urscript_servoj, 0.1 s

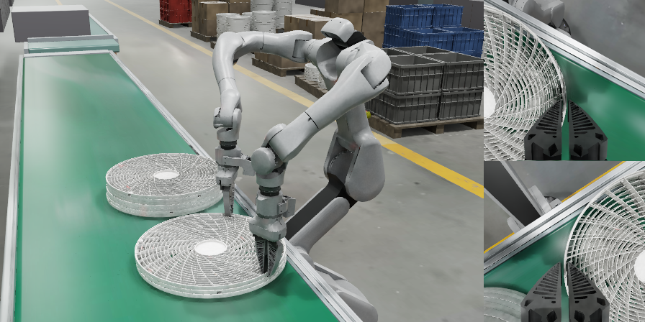R joints 29 -8 -124 -96 21 -21 54, 417 44 53, 0 0 -100, 54 84 0, 14. L joints -46 65 152 -84 22 -41 -38, 438 441 53, 1 0 -100, -46 89 0, 14. Camera 972 1684 873, -32 -88 -34, -94 34 0
servoj([0.4989, -0.1478, -2.1612, -1.6783, 0.3620, -0.3729, 0.9482]) # right
rq_move(226) # right
servoj([-0.8029, 1.1331, 2.6499, -1.4646, 0.3904, -0.7240, -0.6694]) # left
rq_move(225) # left

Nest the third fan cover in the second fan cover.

servoj([0.5119, -0.1558, -2.1519, -1.6916, 0.3667, -0.3749, 0.9549]) # right
servoj([-0.8238, 1.1431, 2.6516, -1.4700, 0.3831, -0.7431, -0.6824]) # left
rq_move(226) # left
